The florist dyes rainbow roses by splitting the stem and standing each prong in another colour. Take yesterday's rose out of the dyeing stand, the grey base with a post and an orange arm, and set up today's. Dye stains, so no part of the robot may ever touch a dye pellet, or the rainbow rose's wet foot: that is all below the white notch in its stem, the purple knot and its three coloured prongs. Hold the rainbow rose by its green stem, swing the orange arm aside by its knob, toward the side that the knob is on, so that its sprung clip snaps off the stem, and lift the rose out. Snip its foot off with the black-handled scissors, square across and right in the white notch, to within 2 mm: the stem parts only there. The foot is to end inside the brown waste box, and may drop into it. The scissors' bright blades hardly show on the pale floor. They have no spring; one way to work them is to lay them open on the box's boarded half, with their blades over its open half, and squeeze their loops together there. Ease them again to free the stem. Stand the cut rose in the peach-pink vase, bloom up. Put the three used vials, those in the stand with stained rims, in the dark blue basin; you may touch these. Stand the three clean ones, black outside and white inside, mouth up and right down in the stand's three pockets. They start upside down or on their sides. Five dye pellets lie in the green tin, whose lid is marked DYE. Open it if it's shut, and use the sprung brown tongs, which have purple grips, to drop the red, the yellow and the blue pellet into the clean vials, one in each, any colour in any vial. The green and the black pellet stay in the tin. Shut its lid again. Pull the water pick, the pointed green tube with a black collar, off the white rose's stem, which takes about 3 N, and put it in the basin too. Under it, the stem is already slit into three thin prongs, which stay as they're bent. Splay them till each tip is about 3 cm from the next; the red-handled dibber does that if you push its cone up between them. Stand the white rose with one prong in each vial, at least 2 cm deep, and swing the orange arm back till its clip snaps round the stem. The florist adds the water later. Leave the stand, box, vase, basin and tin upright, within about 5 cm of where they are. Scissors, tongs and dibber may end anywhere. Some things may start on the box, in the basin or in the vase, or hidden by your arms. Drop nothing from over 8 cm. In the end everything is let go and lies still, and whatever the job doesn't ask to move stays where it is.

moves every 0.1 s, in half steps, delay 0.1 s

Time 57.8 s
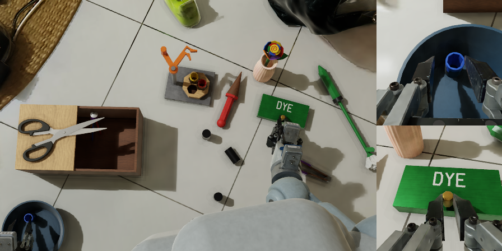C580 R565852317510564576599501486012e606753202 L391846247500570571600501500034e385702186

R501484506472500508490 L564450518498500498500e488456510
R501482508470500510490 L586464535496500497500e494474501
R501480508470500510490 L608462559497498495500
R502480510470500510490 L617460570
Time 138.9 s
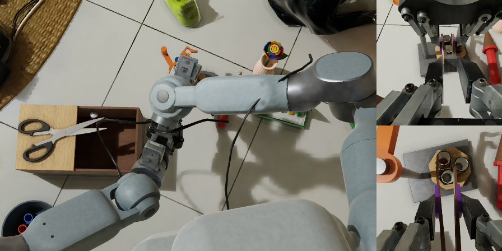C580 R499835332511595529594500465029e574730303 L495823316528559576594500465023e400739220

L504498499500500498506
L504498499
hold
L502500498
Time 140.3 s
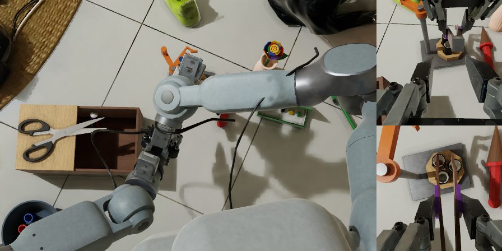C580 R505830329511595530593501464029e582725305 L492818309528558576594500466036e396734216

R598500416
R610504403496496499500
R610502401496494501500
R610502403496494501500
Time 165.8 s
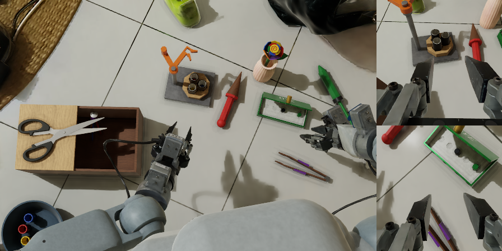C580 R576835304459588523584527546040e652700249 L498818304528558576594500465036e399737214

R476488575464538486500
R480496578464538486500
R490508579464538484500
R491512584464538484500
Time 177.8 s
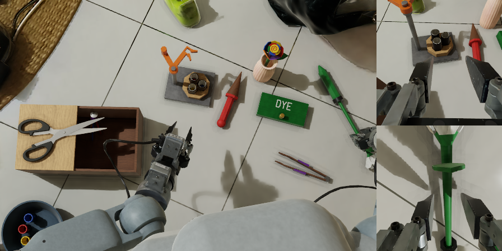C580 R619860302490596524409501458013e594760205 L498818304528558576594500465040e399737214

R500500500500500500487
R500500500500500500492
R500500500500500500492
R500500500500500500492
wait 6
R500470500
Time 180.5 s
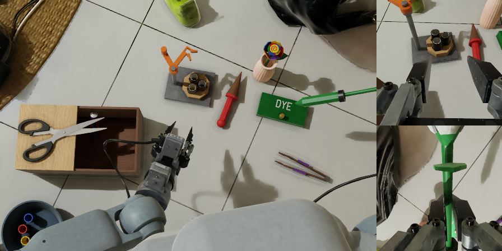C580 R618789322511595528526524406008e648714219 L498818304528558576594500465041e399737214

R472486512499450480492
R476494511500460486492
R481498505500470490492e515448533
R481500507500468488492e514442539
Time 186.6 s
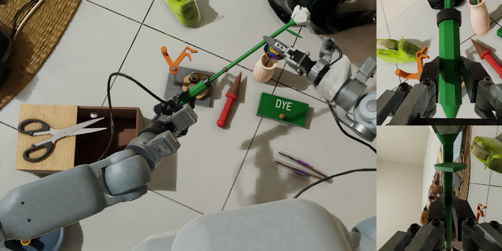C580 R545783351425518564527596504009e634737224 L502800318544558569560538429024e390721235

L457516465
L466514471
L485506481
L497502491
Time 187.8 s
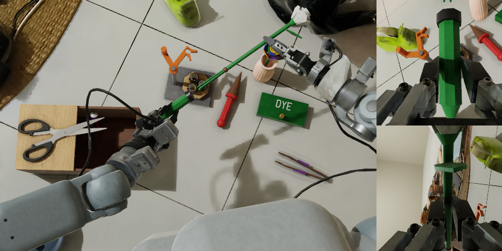C580 R545784350425518564527596504009e634737224 L493803312544558568560538429024e386715227

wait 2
L476500482496492497490
L453500462495484495490
L423502438491474495490
L407502421487470492490
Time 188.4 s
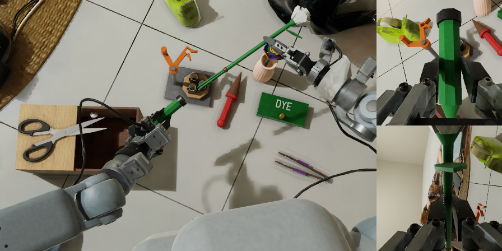C580 R545784350425518564527596504009e634737224 L484803305538559571568534435024e383710220

L398502412485466492490
L394502411485464492490
L397510407483466489490
L393516409485464492490
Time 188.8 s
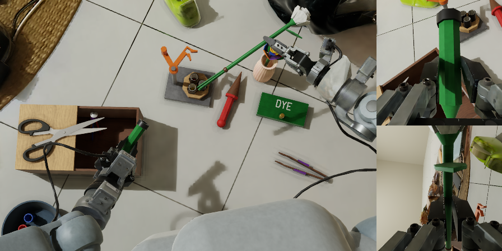C580 R545784350425518564527596504009e634737224 L465804290526564572583523450024e380697209

L390526410485464494490
L395536409485466492490
L390546412485466494490
L390556412485466494490
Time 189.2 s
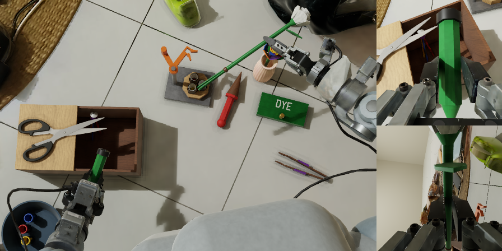C580 R545784350425518564527596504009e634737224 L441810270510571570596512474024e379685202

L396562415487468494490
L396568415487468494490
L395570417487468494490
L397570420486470496490
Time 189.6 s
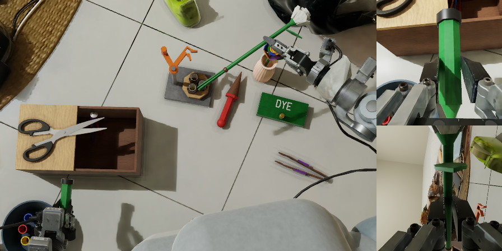C580 R545784350425518564527596504009e634737224 L420823254499576565600503498024e379684202

L406572427486474496490
L415572434488476496490
L438570456492484499490
L460570470496492499490
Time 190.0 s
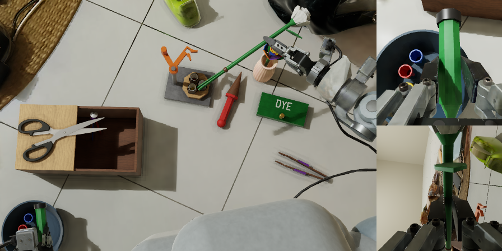C580 R545784350425518564527596504009e634737224 L406836242492581558599500514024e379689202

L480572487e512562488
L485576492e515566482
L486564496
L488552498
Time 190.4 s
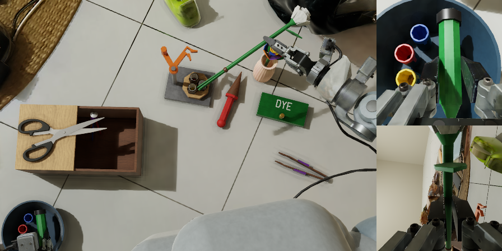C580 R545784350425518564527596504009e634737224 L403850240491582557599499516024e381701201

L490528500
L491508503
L493500503
L496500501
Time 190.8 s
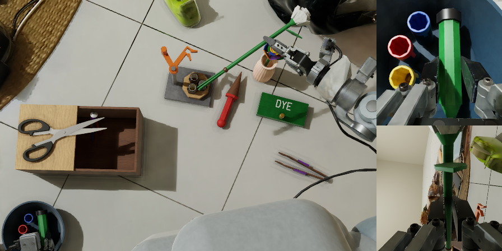C580 R545784350425518564527596504009e634737224 L402855239490582557599500517024e382706201

L496500501
L496500501
L495500503
L495500503
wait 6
L500500500500498500514
L500500500500498500509
L500500500500500500507
hold
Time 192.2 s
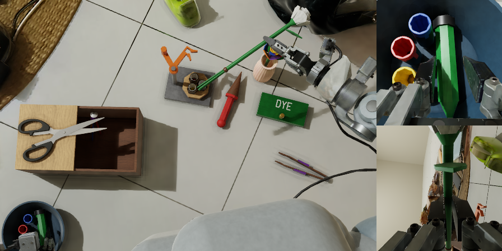C580 R545784350425518564527596504009e634737224 L402855240490582557599500517031e382706201

hold
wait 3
L503470496
L503442492
L511422496
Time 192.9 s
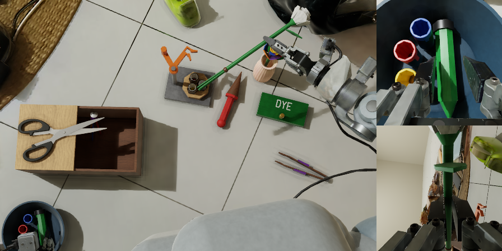C580 R545784350425518564527596504009e634737224 L401851239490582557599500517032e382703201

L526416500502502498500
L549422526507506497500
L566430546509510497500
L583430567511512496500
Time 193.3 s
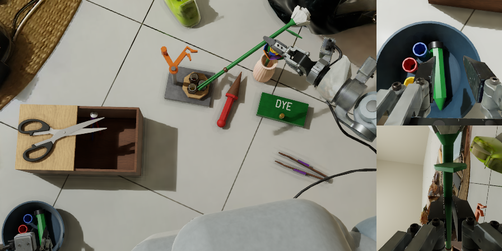C580 R545784350425518564527596504009e634737224 L407836242492580559599500513032e379690201

L587426578513512496500
L591424583513514496500
L591422583514514498500
L594428585514514498500
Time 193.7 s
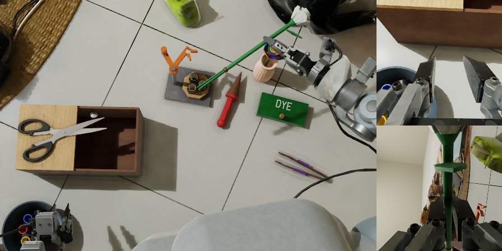C580 R545784350425518564527596504009e634737224 L424821257500575566600498502032e379686201

L600436584513514496500
L606452587515514496500
L610468586515514496500
L615492580513512496500
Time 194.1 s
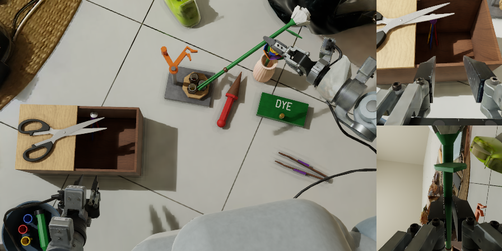C580 R545784350425518564527596504009e634737224 L444810274508568573600498491032e380691202

L613506580513512496500e527616498
L610528573512512498500e541628496
L600546564510508500500
L600556560508508499500
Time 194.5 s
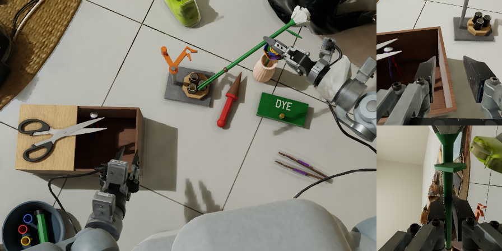C580 R545784350425518564527596504009e634737224 L469813290517561577598497481032e386714204

L600558564508508499500
L600562562508508499500
L602564558508510501500
L600566558508510501500e587592525
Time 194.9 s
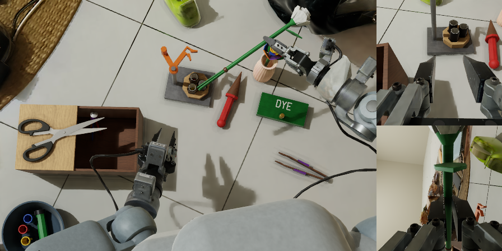C580 R545784350425518564527596504009e634737224 L491824303523556580597497475032e400738210

L600564560508510501500e593584524
L594568559508508501500
L596568559508508501500
L587562556508508501500
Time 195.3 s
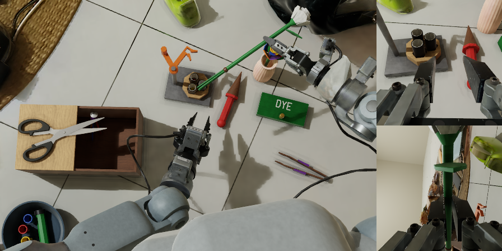C580 R545784350425518564527596504009e634737224 L514836315529550581594498467032e418754217

L578556548506508501500
L551544534504504503500
L535530524504502503500e551518512
L517518509e526510500
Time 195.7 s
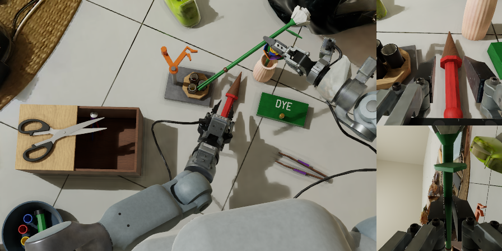C580 R545784350425518564527596504009e634737224 L529845324533547582593499463032e434761225

L502510502
L496504499
hold
hold
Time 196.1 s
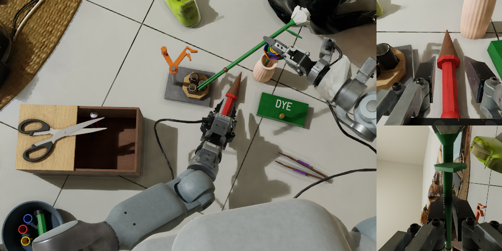C580 R545784350425518564527596504009e634737224 L530847325533547582593500463032e437763225

hold
L505518507500500498512
L508538513500500498512
L502548514500500502509
L496546514
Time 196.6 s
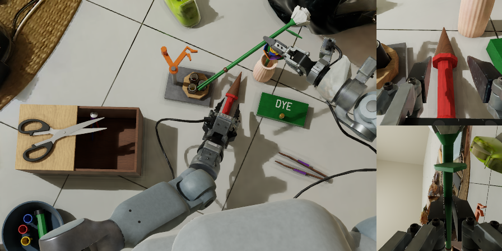C580 R545784350425518564527596504009e634737224 L532851326534546582593499462042e440764226

L497540510
L499536508
L497522504
L496510501
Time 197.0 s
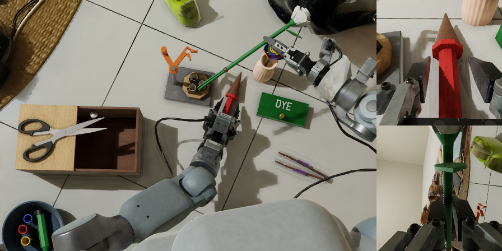C580 R545784350425518564527596504009e634737224 L532858327534546582593500462044e445765228

hold
hold
hold
hold
L502498502500500500460
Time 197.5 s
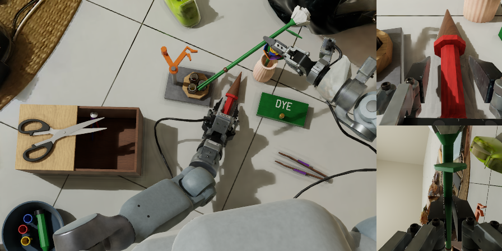C580 R545784350425518564527596504009e634737224 L531859328533547582593500462044e446765228

L500498502500500500460
L500500500500500500468
L500500500500500500481
L500500500500500500481
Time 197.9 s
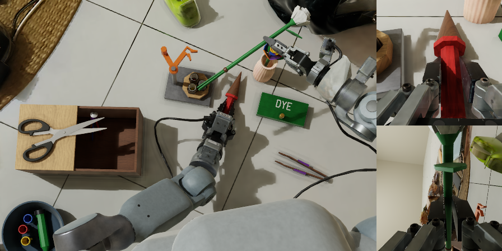C580 R545784350425518564527596504009e634737224 L531859328533547582593500463020e444764228

L500500500500500500481
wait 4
L498476498
L496450497498502498490
L474430486496512487490
L453420477493520481490
L418416469491526476490
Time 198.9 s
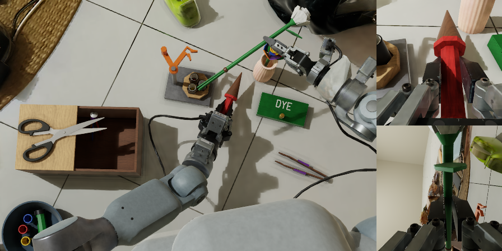C580 R545784350425518564527596504009e634737224 L527850325541547578590494457020e433760226

L417404461491532468490
L405404461488534470490
L404406463488534470490
L406408463490534470490e421420474
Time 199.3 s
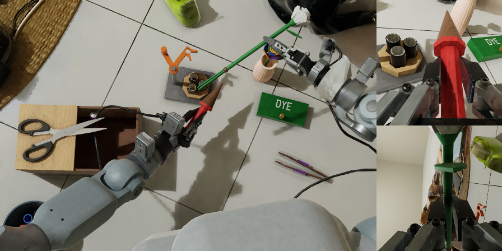C580 R545784350425518564527596504009e634737224 L510832315567542561574470439020e406744222

L401414461490532472490e441432477
L401424463488530474490
L402430465488530476490
L422444480491522480490
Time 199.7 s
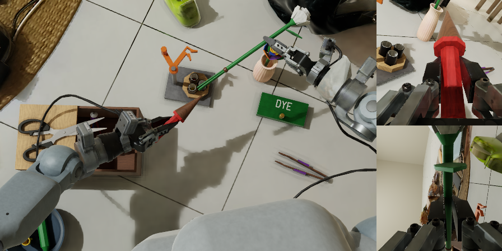C580 R545784350425518564527596504009e634737224 L491813305588529537547450427020e393730219

L441458491494516487490
L482472501495510491490
L505482517498504498490
L524486518
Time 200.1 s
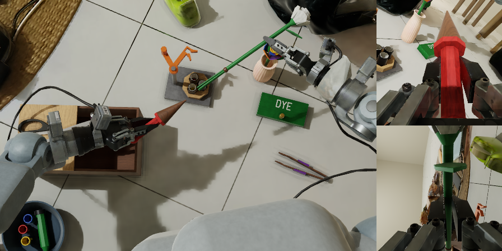C580 R545784350425518564527596504009e634737224 L483805303594521526534443425020e391727221

L528488518
L519494511
L508496503
hold
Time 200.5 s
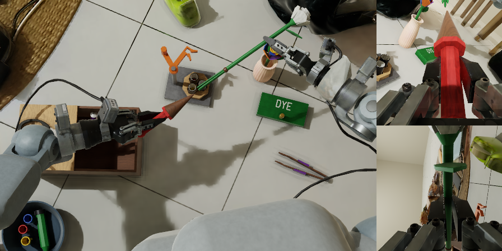C580 R545784350425518564527596504009e634737224 L487803306594521526533443425020e392728223

hold
L503500505
L507500509
L509498509
L509498509
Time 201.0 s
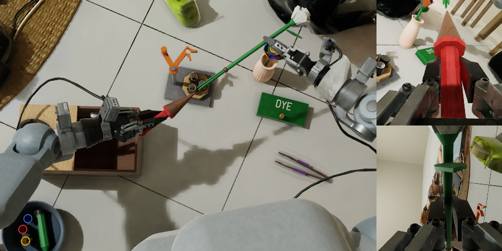C580 R545784350425518564527596504009e634737224 L488803307594521526533443425020e392728224

L509498509
L509496509
L511496508
L513496508
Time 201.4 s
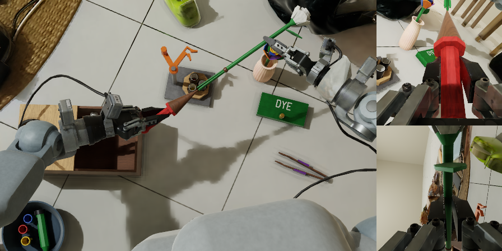C580 R545784350425518564527596504009e634737224 L489803308594521526533443425020e393729225

L511496506
L511496508
L513496508
L511496508
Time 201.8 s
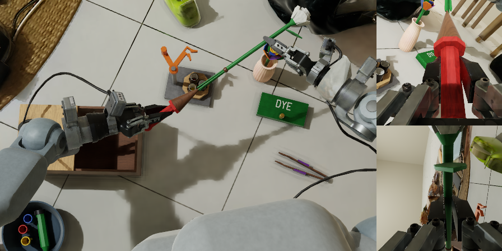C580 R545784350425518564527596504009e634737224 L491802310594521526534443425020e393729225

L511496506
L513496508
L515494508
L513494508
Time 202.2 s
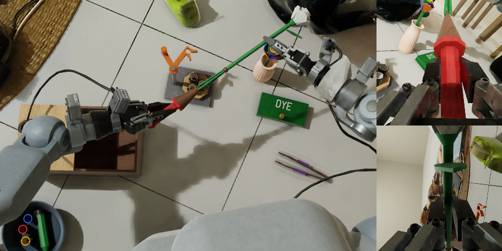C580 R545784350425518564527596504009e634737224 L494801311594521526534443425020e394730227

L513496508
L513496508
L513494508
L513494508
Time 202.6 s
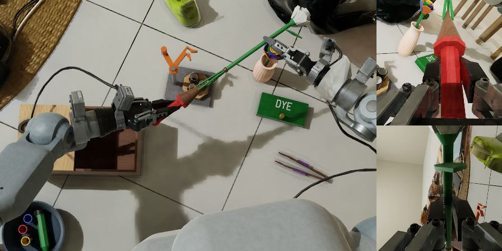C580 R545784350425518564527596504009e634737224 L496801312594521526534443425020e395731227

L513494508
L515494508
L515494508
L513494508
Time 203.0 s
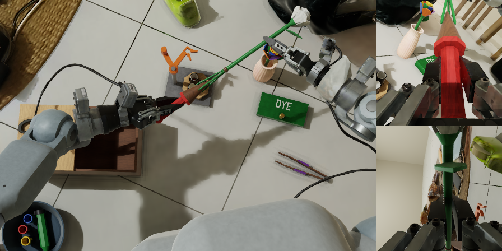C580 R545784350425518564527596504009e634737224 L498800314594521526534443425020e395731228

L513496508
L513496508
L513494508
L513494508
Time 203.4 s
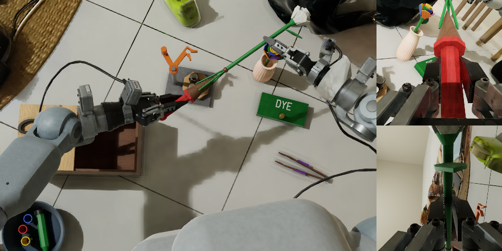C580 R545784350425518564527596504009e634737224 L500799315594521526533443425020e396732230

L509496505
L504498503
hold
hold
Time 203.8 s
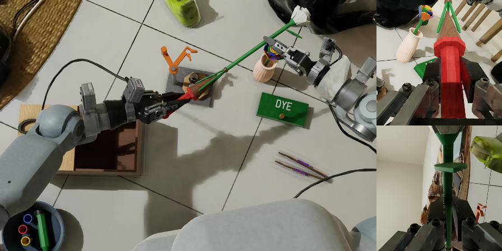C580 R545784350425518564527596504009e634737224 L502799316594521526533443425020e396732230

L504498503
L506498503
L507498505
L507498505
L506498503
hold
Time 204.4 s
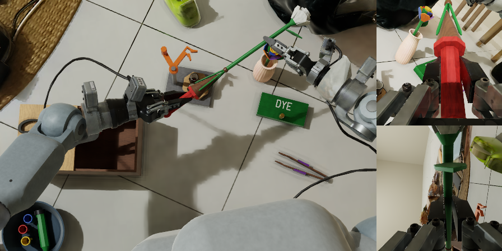C580 R545784350425518564527596504009e634737224 L503799317594521526533443425020e397732231

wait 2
L493502495
L485504490
L480506487
L480506487
L472508482
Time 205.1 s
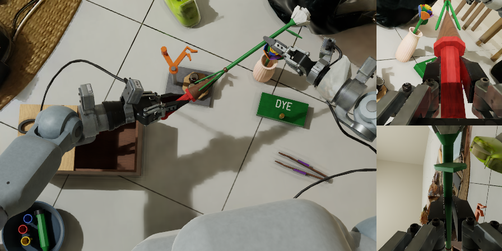C580 R545784350425518564527596504009e634737224 L500799315594521526533443425020e395731229

L465510476
Re509492509 L459514476
Re509490509 L459514476
L448518468
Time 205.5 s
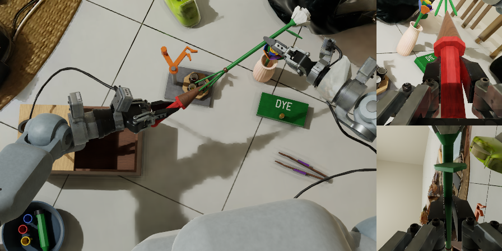C580 R545784350426518564527596504009e635737224 L494801311594521525533443425020e394730226

L437520460
L457524461501496504490
L483524465503494507490
R488500500507500491492 L527522454507492509490
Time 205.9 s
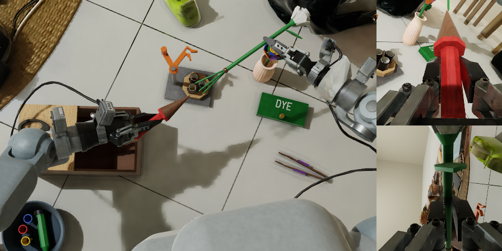C580 R545784350425518564527596504009e635736225 L485805303593523528536445425020e391727220

R476502496513502480492 L553528447510490516490e495496453
R457500489519502470492 L578544451511488518490e509514457
R444500483522502463492 L585556473517482523490
R436500482524502459492 L588578495518478525490
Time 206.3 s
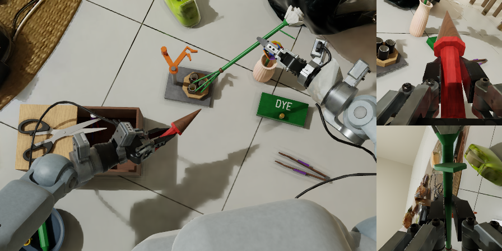C580 R538785350432526569549586516009e634737225 L496817298584535542554462425020e394730214

R432496482527500458492 L588592507518478525490
R430494483529500458492e483520518 L582602519518478527490
R432494484529502458492 L576608522518478529490
R430498481527502458492 L566600518514480526490
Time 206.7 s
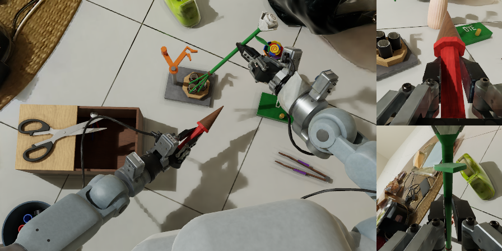C580 R527785347442532575572564528009e631741226 L511834302569542559570483430020e404743213

R430498483527502458492 L555592512511482524490e597572490
R431498485529502456492 L531578507506488515490e576550491
R434500484527502456492 L514568502503492509490
R440506485522502461492 L493560503501496506490
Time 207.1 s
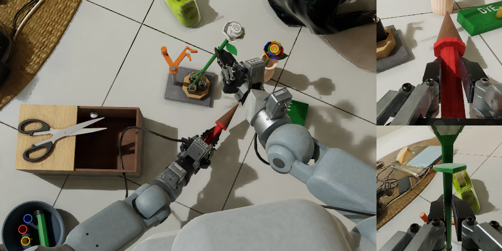C580 R512785344457532584590524537009e621750230 L522851306556545570578499438020e422757213

R448510486519502467492 L497552495
R463522490514502476492e464522523 L495532495
R475534492509500483492e475514520 L496514497
R490540498505500491492
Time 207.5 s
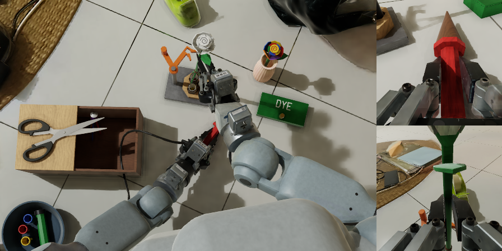C580 R504787341463530588593504537009e613756233 L521858306555546570579500438020e426759214

R496542499
R502528500
R502510500
hold
